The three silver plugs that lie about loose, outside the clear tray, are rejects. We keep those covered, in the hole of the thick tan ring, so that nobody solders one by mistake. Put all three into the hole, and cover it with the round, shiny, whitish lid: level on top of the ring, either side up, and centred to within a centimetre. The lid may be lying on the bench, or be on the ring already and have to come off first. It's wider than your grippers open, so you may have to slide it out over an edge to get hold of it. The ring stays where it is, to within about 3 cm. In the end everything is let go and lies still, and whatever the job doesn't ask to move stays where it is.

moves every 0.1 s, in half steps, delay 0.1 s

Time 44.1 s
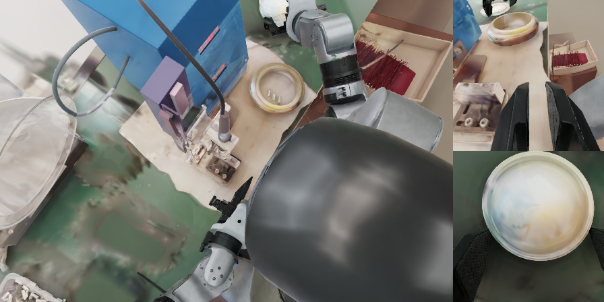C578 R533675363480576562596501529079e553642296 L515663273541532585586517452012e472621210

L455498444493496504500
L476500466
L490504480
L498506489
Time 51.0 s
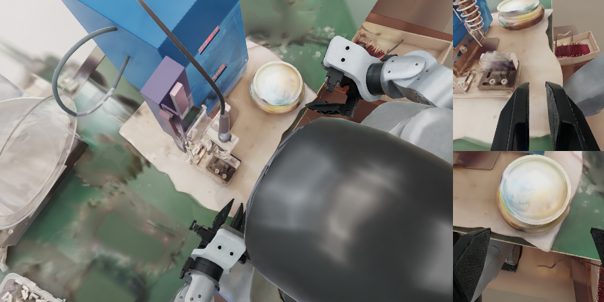C578 R542655317438575523536501593081e596612271 L510663266539535585586518453012e472615204

hold
hold
hold
hold
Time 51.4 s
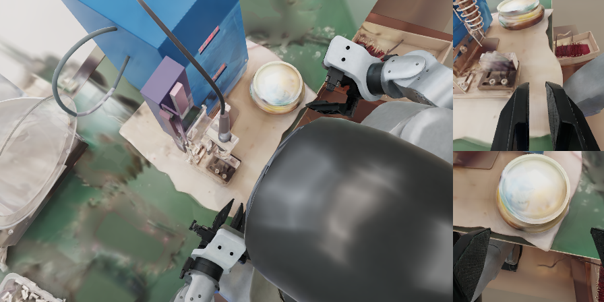C578 R542655317438575523536501593081e596612271 L510663266539535585586518453012e472615204

hold
hold
hold
hold
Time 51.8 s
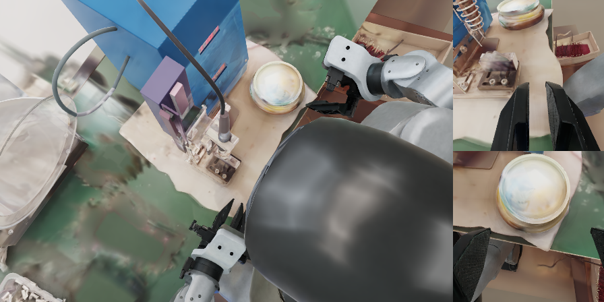C578 R542655317438575523536501593081e596612271 L510663266539535585586518453012e472615204

hold
hold
hold
hold
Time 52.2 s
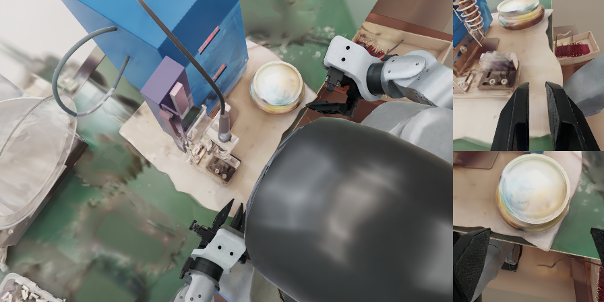C578 R542655317438575523536501593081e596612271 L510663266539535585586518453012e472615204

done
